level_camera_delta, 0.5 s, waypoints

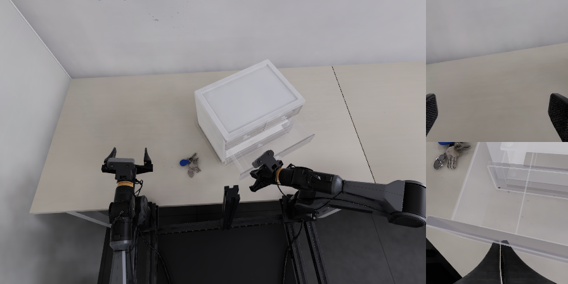R 138 859 304, -53 77 35, 71 19 67, 0. L -308 770 358, -11 21 97, 98 18 7, 99. Camera 968, -2 89 46, 100 2 0

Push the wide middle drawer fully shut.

R457493563521508519501 L500500500
